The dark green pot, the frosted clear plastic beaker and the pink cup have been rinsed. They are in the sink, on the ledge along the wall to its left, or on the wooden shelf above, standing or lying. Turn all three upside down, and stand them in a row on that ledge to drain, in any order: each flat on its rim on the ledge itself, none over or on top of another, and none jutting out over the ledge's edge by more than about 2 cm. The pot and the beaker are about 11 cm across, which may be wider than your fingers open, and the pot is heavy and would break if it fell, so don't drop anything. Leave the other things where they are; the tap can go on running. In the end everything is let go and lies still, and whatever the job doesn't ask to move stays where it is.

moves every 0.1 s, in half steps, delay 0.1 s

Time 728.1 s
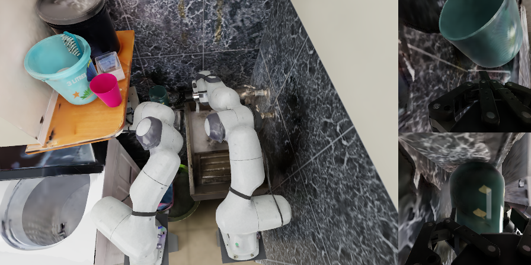C562 R448766452405531510490501400088e530675353 L414770452548564561524557421001e463679339

R480514512 L506480548509498503500
R480514512 L504480550509498503500
R482512511 L502476546509498503500
R483512509 L497472543511498502500
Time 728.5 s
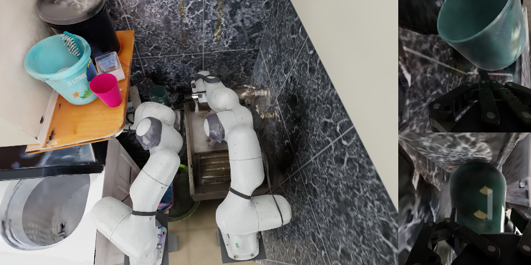C562 R446767453405531510490501400088e529676353 L416771454549564559524556421001e463680339

R485510509 L494470539511496502500
R487510508 L494468537511496502500
R488510510 L494468537511496502500
R489510510 L496468537511496504500
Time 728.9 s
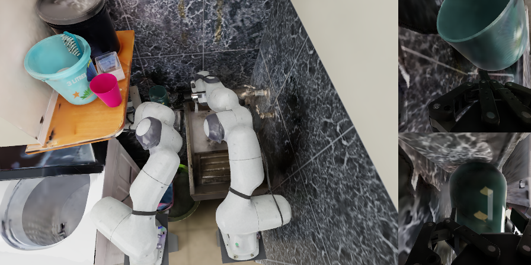C562 R446767453405531510490501400088e529677353 L415772454549564559523556421001e463681340

R489508508 L497468533511496502500
R493508505 L498476523508498501500
R497504505 L498482511
L496490503
